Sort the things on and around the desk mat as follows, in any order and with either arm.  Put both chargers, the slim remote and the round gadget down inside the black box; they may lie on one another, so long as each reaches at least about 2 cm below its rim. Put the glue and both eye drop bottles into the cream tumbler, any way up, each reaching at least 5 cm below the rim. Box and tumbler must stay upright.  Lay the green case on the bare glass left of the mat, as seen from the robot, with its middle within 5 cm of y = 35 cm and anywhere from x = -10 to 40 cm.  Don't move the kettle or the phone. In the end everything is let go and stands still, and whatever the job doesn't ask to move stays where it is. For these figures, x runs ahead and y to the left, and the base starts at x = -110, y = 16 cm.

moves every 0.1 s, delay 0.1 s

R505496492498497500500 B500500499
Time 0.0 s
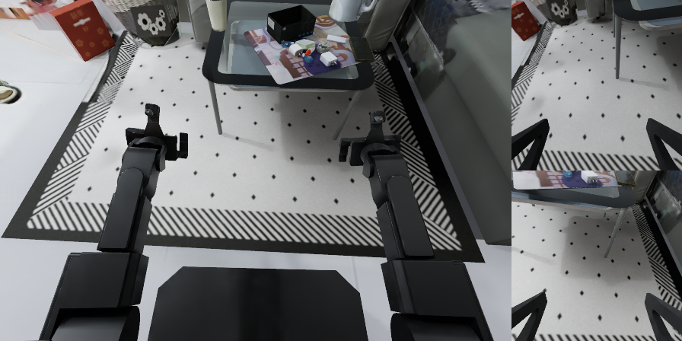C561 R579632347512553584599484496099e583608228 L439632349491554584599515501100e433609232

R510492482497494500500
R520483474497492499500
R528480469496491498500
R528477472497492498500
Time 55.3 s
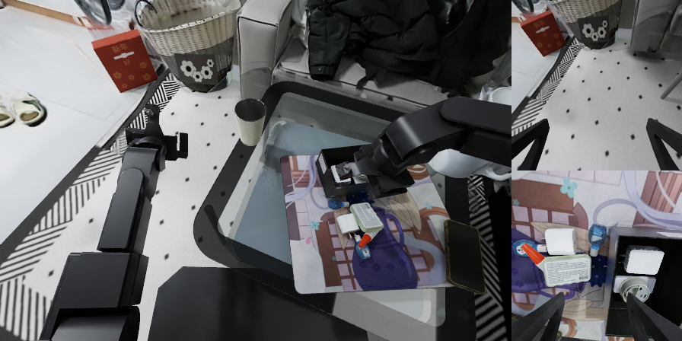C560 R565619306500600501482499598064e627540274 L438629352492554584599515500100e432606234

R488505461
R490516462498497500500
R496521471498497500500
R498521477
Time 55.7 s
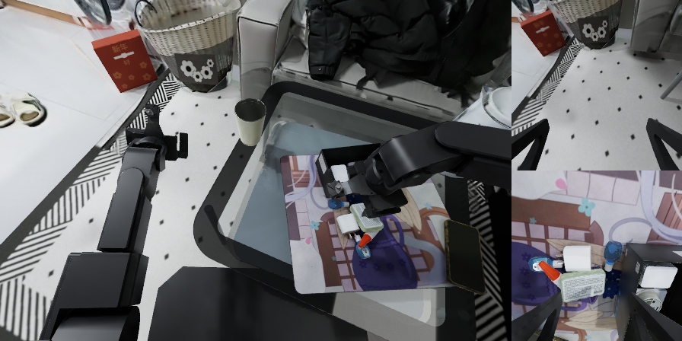C560 R560623297499600502481498598067e627544272 L438629352492554584599515500100e432606234

R498518479497499499500
R499514482497498499500
R499513485498498499500
R499513489
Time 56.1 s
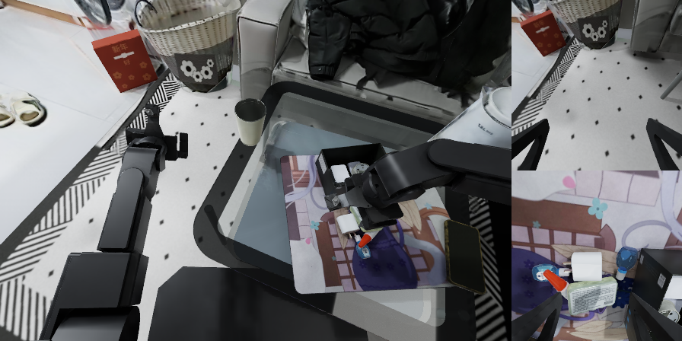C560 R561628294500600502481498598067e627547270 L438629352492554584599515500100e432606234

R499514488497498500500
R501514490497499499500
R503514492498500498500
R503515492
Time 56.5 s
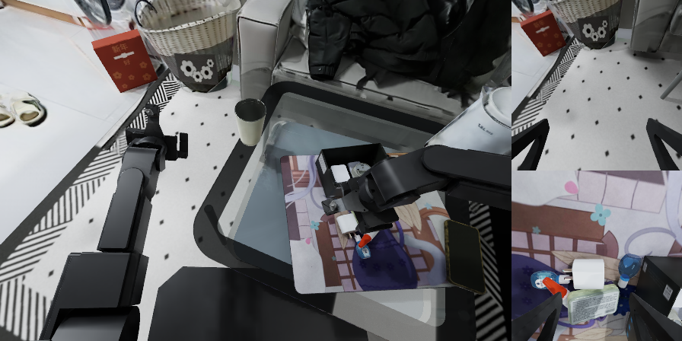C560 R559630293499600503480497598067e626549270 L438629352492554584599515500100e432606234

R503515491497500498500
R504513492497500498500
R504510493
R504508493
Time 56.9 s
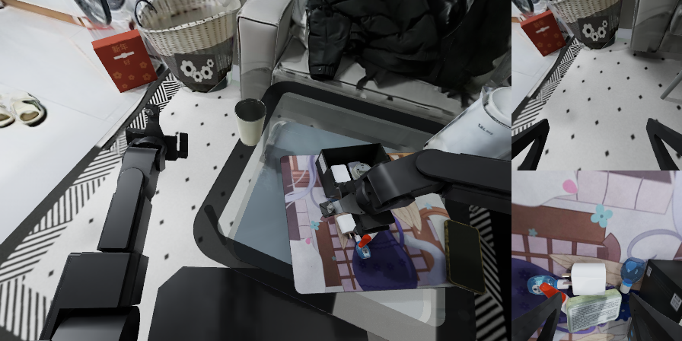C560 R559632293499600502480498598067e625550271 L438629352492554584599515500100e432606234

R504507492
R504507492
R503505495
R503504496
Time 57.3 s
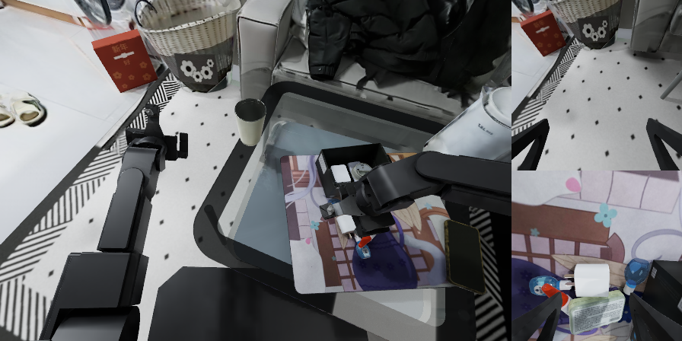C560 R559633292499600501480499598067e625550271 L438629352492554584599515500100e432606234

R503504497
R503504496
R503504496
R503504496
R503504496
R503504496
R502503497
R501502498
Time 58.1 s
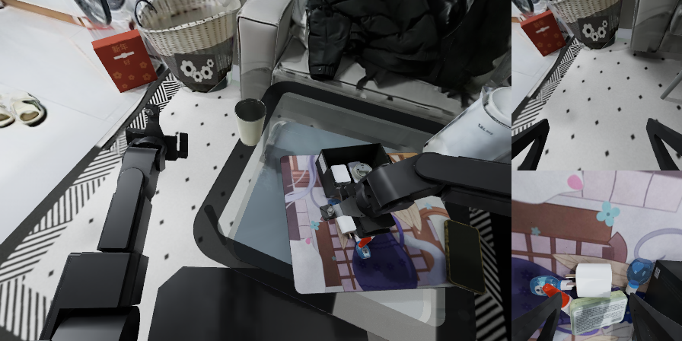C560 R560634291500600500480500598067e625550271 L438629352492554584599515500100e432606234

hold
hold
R501507499
R501513498
R500515497
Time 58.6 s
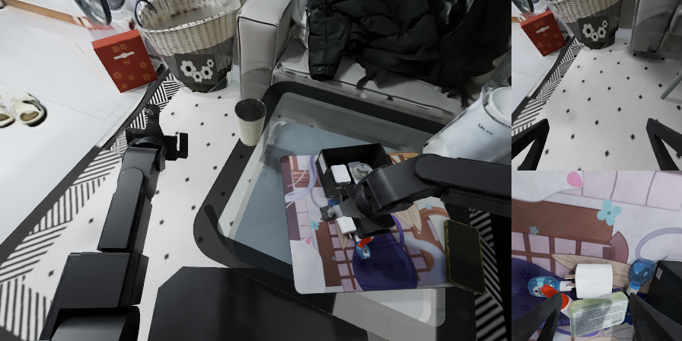C560 R560636291500600501480500598067e625551271 L438629352492554584599515500100e432606234

R500514498
R500510500
R500507500
R500504500500499500462
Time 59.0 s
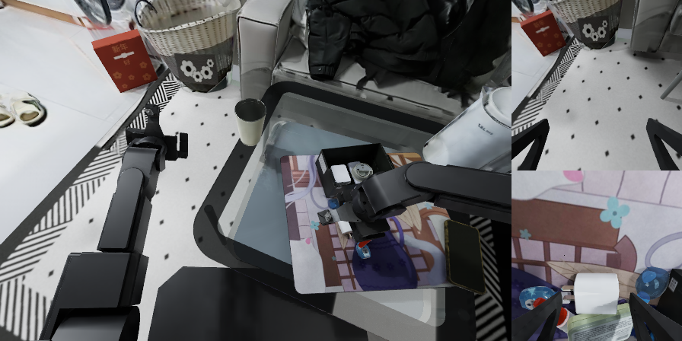C560 R561640291500600500480500598067e624553271 L438629352492554584599515500100e432606234

R499502500500499501462
R499500500500500500475
R500500500500500500489
R499500500500500500489
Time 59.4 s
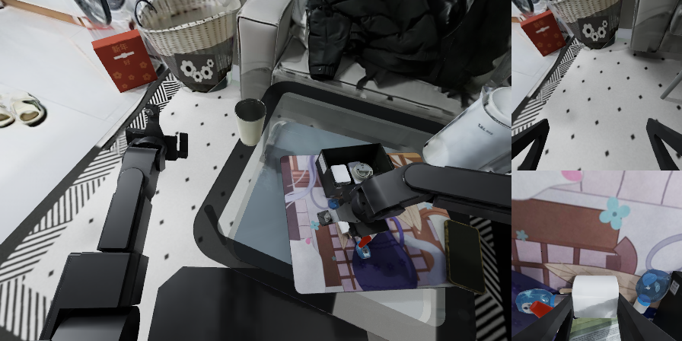C560 R560641291500600500480500598041e624553271 L438629352492554584599515500100e432606234

R500500500500500500489
R499488499
R500477500
R498461503
R497450509
R501448522503501502490
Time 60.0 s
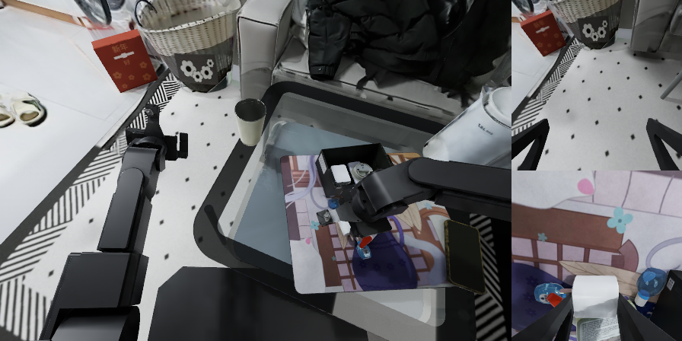C560 R559632289501600497479503598041e624550272 L438629352492554584599515500100e432606234

R500450533503502502490
R499460543504502501490
R499471546504502501490
R501480545503504501490
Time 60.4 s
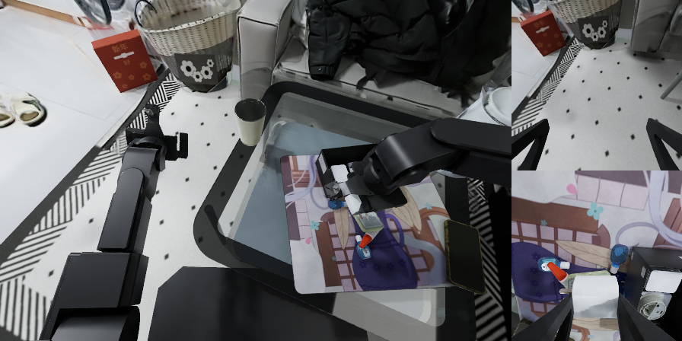C560 R561619300501600497480503598041e625542275 L438629352492554584599515500100e432606234

R496480547503504502490
R496480548503503502490
R498480549503504501490
R498492545503504501490
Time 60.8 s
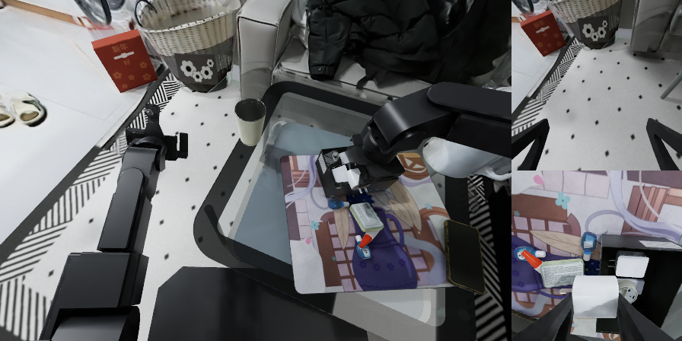C560 R561615314501600497483503598041e621539281 L438629352492554584599515500100e432606234

R497504544503504501490
R499506531502503501490
R499512519502502501490
R500518511
